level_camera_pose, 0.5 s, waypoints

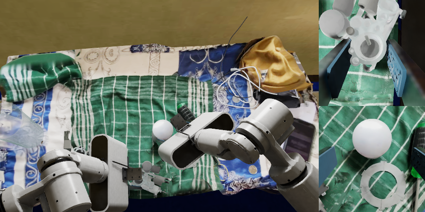R 79 755 220, -27 90 34, 79 0 62, 78. L -14 801 105, 42 91 3, 6 0 -100, 33. Camera 865, 5 93 37, 100 -6 0
R520689305473590534579500562078 L497700276542591503506500400033

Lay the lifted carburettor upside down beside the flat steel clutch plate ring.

R518690306474591534579500561079 L496704276543590503506500400000
